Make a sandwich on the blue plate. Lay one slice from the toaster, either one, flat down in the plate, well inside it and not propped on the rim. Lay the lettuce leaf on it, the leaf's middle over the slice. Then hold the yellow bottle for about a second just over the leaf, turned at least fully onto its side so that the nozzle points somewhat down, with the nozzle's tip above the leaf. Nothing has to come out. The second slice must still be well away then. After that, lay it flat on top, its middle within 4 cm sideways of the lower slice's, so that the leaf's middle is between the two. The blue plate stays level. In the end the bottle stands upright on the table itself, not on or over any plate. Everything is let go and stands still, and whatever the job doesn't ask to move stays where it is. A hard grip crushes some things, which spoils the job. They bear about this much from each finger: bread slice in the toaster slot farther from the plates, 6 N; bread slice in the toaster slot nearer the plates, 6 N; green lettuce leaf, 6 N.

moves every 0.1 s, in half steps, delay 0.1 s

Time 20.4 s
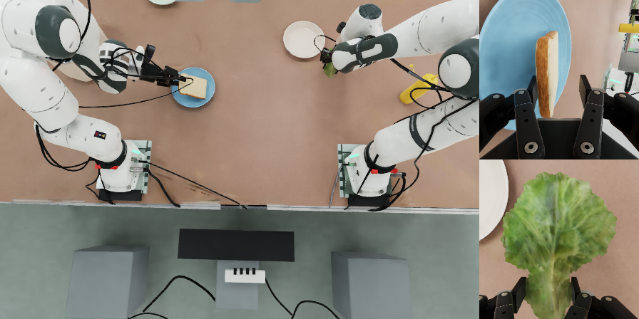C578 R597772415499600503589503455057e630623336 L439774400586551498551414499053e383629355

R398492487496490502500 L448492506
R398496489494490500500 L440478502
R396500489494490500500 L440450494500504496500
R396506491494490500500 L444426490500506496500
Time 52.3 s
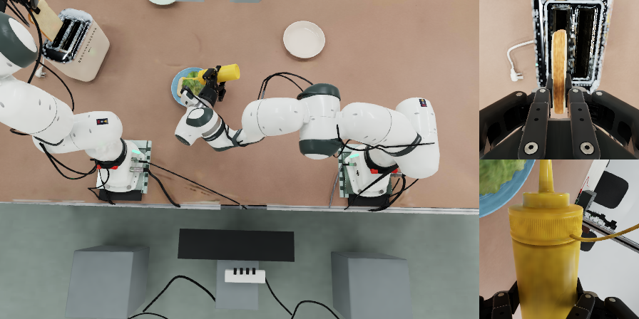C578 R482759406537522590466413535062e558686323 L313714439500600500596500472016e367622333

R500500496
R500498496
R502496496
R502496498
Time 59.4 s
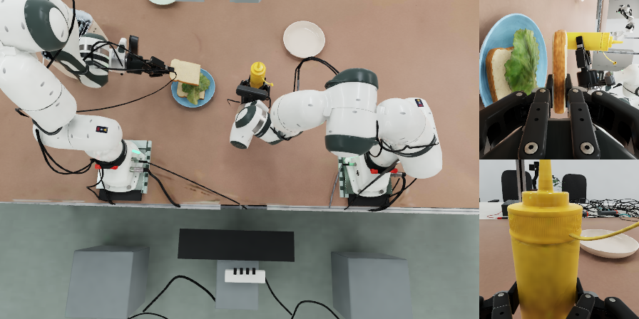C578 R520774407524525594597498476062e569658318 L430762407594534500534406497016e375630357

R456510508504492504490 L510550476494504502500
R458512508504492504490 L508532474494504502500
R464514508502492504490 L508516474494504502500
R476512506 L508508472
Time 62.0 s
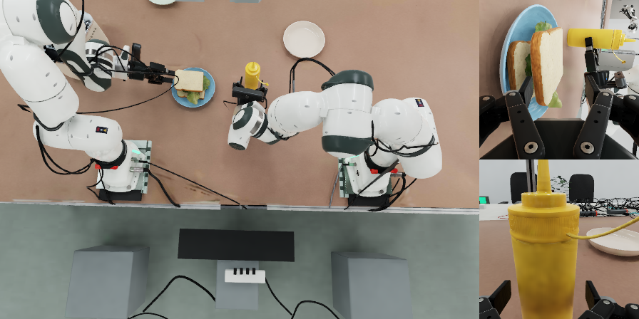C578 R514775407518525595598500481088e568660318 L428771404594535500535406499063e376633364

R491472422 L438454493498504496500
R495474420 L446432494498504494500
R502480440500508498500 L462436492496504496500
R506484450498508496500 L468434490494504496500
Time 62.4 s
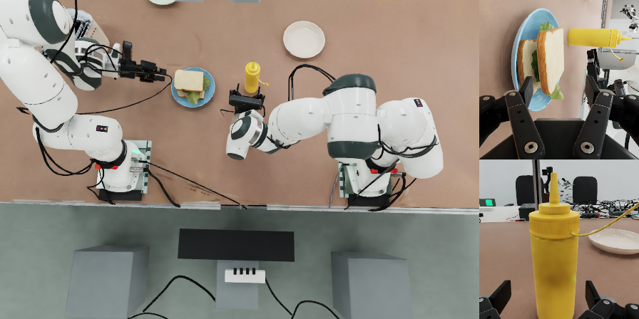C578 R510771396516524596599501483088e569658315 L420767405593535501535407498063e373632361

R508488460498508496500 L474440486494504496500
R508490462498508496500e504498472 L474444486494504496500
R508492464498508494500e502500472 L474452486492504498500
R508492472498506494500 L478464486492504498500
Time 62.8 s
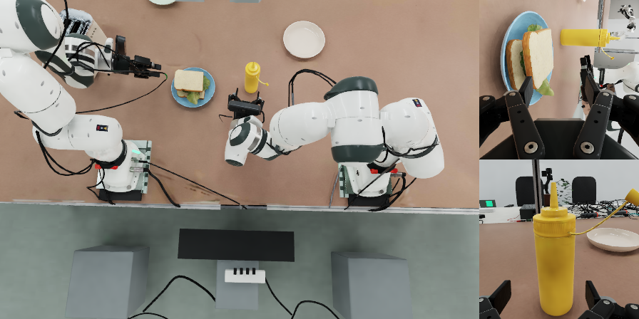C578 R509769390516524596598503483088e570657312 L417759405594535501535406497063e371628353

R508492478498506494500 L480468488492504498500
R508494484498506494500 L482472488492504498500
R510492486498508494500 L480474488492504498500
R510492484498508494500 L480474488492504496500
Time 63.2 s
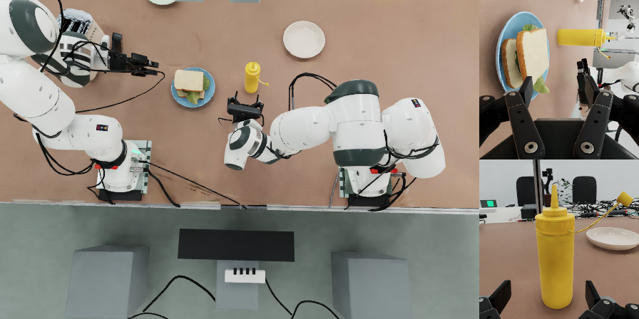C578 R509769387516524596599503483088e570656310 L416755405594535501535407497063e371626349

R508492482498508492500 L478472488492504496500
R508494480498506492500 L478472488492504498500
R508496482498506492500 L480478488492504498500
R508498486498506494500 L484482488492504498500
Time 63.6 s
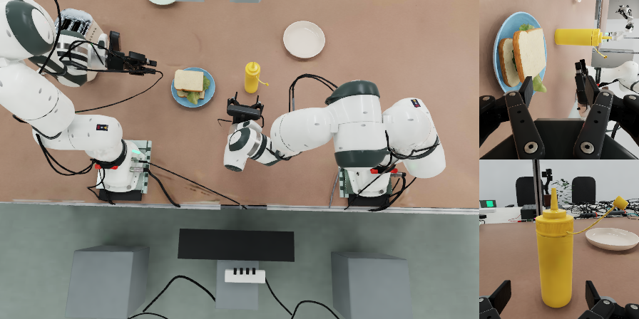C578 R508768385516524596599503483088e571656309 L415753405594535501535406497063e370625347

R510498490498508494500 L486488488492504498500
R510500494498508494500 L488490486492504498500
R510500494498508494500 L488492488492504498500
R510500494498508494500 L488492492494504498500
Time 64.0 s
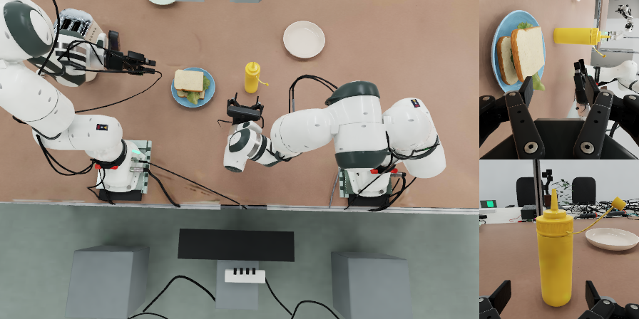C578 R509768385516524596598502483088e571656309 L414752404594535500535406498063e370625346

R504498496498506494500 L490494498
R498498498 L496496502
R494498500e498506488 L498498506
R494500502 L502500506
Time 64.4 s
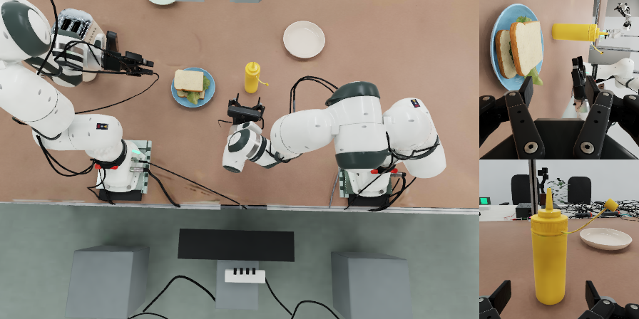C578 R510767384520525595598499480088e571656308 L413751403594534499534406499063e369625345

R494502502 L502502504
R494508502 L502504502
R496510502 L502504500
R496512504 L502504500
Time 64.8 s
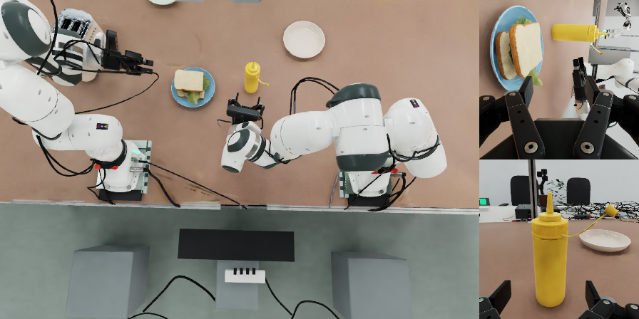C578 R510766384520524595598499479088e571656307 L412750404594534498534406499063e369625345

R496510502 L502504500
R496510502 L502504500
R498506500 L502504500
L502504500
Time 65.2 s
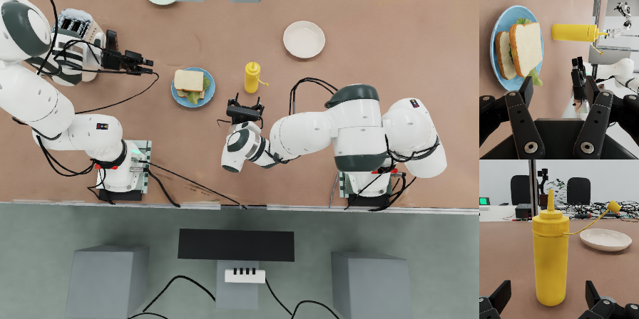C578 R510767384520524595598499480088e571656307 L412750404594534498534406499063e369625345

L502504500
L502504500
L502504500
L502504500
L502504500
L500504500
L500504502
L500504502
L500504502
hold
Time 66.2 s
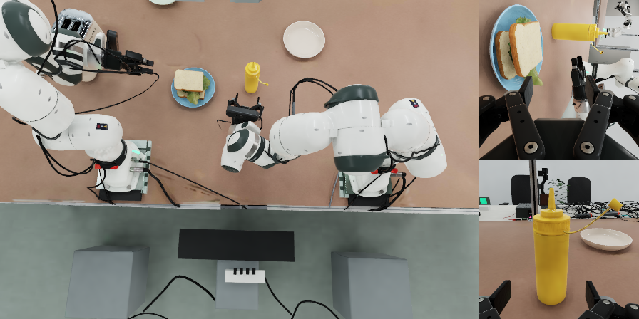C578 R509768384520525595598499480088e570657307 L413751404594534498534406499063e370625346

hold
hold
hold
hold
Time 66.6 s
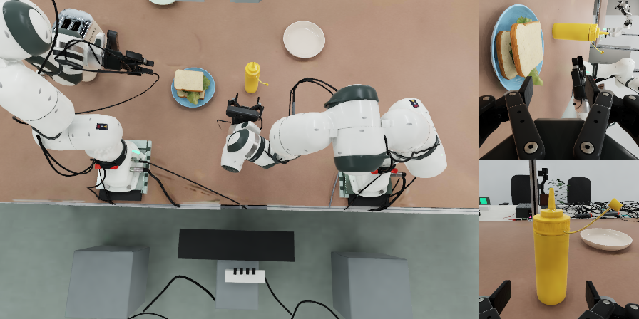C578 R509768384520525595598499480088e570657307 L413751404594534498534406499063e370625346

hold
hold
hold
hold
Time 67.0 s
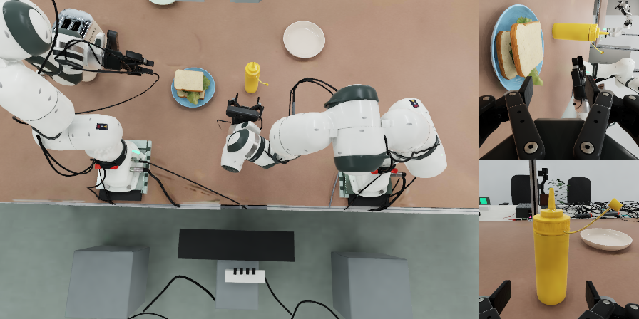C578 R509768384520525595598499480088e570657307 L413751404594534498534406499063e370625346

done
